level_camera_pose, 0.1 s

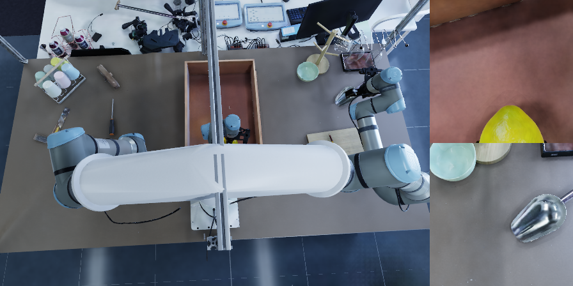R 742 1392 706, -6 99 16, 100 5 3, 88. L 80 1587 517, 0 100 0, -25 0 -97, 63. Camera 1633, 0 95 31, 100 0 0
R685848426494599516600505503088 L520897379500600500475500403063

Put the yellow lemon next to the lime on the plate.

L520893379500600500475500403023
